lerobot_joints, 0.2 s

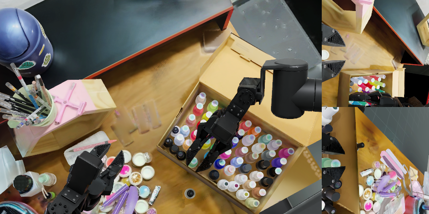R joints -40 -40 73 -98 -15 4 59, 270 45 68, -39 69 -61, 87 49 0, 24. L joints 32 68 27 -142 50 49 -26, 358 218 219, 41 -58 -71, -82 -57 -1, 28. Camera 220 161 1203, 19 -9 -98, -42 -91 0
{"right_j1.pos": -39.9, "right_j2.pos": -40.2, "right_j3.pos": 72.9, "right_j4.pos": -97.7, "right_j5.pos": -14.7, "right_j6.pos": 3.8, "right_j7.pos": 58.8, "right_grip.pos": 22, "left_j1.pos": 32.4, "left_j2.pos": 68.4, "left_j3.pos": 27.0, "left_j4.pos": -141.7, "left_j5.pos": 50.4, "left_j6.pos": 48.9, "left_j7.pos": -26.2, "left_grip.pos": 26}

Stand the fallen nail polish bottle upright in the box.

{"right_j1.pos": -41.3, "right_j2.pos": -41.7, "right_j3.pos": 72.2, "right_j4.pos": -101.8, "right_j5.pos": -15.8, "right_j6.pos": 7.2, "right_j7.pos": 59.9, "right_grip.pos": 22, "left_j1.pos": 32.4, "left_j2.pos": 68.4, "left_j3.pos": 27.0, "left_j4.pos": -141.7, "left_j5.pos": 50.4, "left_j6.pos": 48.9, "left_j7.pos": -26.2, "left_grip.pos": 27}
